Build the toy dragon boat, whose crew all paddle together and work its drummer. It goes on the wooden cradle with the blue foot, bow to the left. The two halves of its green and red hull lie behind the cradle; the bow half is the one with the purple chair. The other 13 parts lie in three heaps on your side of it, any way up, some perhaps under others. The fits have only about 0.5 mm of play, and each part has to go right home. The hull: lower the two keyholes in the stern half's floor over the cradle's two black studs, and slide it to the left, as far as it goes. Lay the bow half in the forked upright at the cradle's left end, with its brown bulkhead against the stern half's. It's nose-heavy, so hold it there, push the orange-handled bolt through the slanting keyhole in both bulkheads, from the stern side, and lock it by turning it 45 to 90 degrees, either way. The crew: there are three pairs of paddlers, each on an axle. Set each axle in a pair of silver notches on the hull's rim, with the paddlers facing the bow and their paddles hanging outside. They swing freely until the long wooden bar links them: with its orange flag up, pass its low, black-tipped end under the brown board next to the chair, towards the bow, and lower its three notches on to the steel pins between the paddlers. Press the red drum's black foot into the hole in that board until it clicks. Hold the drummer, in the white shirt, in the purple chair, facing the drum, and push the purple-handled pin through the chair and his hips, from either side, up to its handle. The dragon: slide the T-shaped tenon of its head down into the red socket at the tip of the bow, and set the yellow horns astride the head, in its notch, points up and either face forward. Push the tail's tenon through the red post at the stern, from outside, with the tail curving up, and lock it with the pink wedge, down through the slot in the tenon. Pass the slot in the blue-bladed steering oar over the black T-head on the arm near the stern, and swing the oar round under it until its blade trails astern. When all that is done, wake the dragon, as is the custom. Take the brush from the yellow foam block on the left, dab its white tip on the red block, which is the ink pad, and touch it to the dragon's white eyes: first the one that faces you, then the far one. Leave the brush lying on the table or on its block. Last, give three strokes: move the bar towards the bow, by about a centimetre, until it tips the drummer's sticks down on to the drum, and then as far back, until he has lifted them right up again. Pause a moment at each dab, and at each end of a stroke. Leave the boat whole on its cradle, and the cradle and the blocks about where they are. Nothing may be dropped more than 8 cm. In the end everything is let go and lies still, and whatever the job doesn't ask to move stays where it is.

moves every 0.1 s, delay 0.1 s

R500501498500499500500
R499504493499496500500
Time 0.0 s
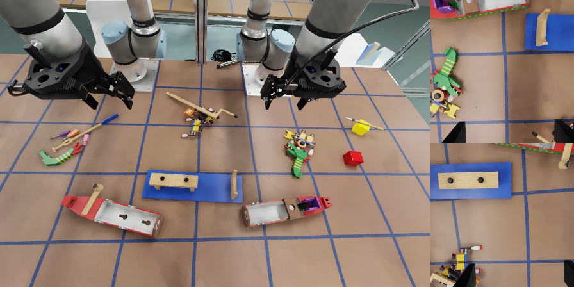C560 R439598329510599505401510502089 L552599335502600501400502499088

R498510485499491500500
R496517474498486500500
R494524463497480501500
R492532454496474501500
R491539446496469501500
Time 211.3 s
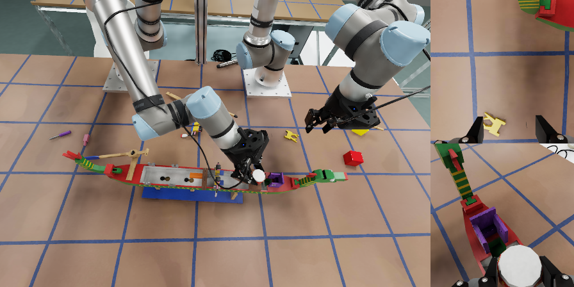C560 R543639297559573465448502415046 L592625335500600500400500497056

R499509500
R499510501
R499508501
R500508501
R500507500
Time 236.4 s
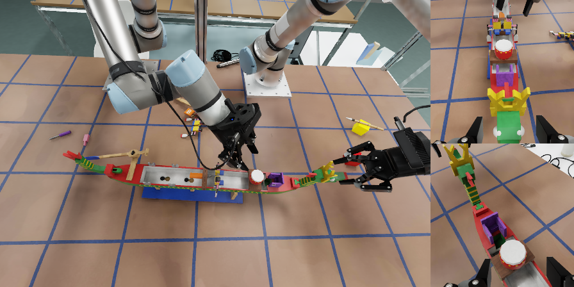C560 R534620303559573465448502415060 L593620296427568504505500600057

R501496500
R501498500
hold
hold
R501494498
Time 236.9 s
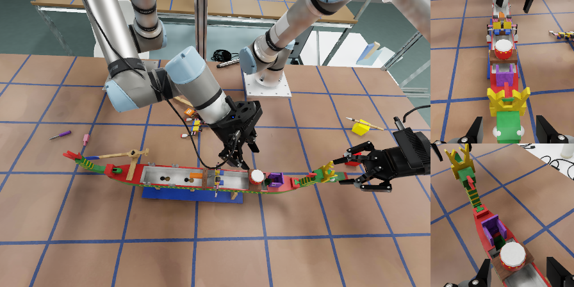C560 R534619303559573465448502415060 L593620296427568504505500600057

R503477494
R505450489
R506420486
R505392487
R503371492
R501395496
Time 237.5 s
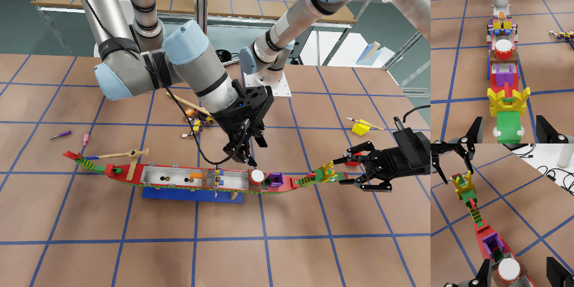C560 R535602300559573465448502415060 L593620296427568504505500600057

R498390503
R495393510
R493398514
R493415514
R494441511
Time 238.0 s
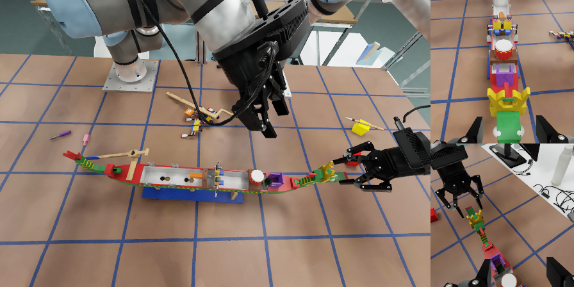C560 R535566301559573465448502415060 L593620296427568504505500600057

R496465507
R498482504
R499492502
R500497501
hold
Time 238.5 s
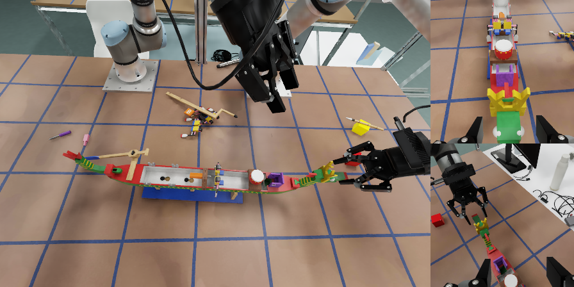C560 R534556303559573465448502415060 L593620296427568504505500600057

R500503499
R500504499
R500504499
R500504499
R500503499
R500502499
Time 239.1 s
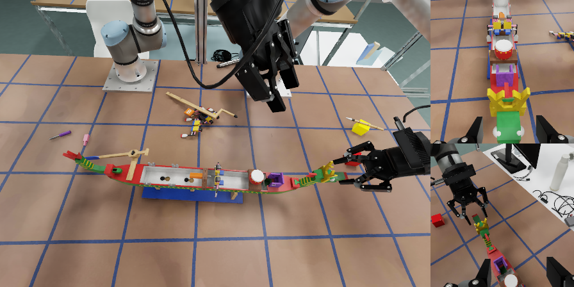C560 R534556303559573465448502415060 L593620296427568504505500600057

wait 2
R494505496501501501500
R477517487504505504500
R449535475509510509500
R414557463516517515500
R377577457522523521500
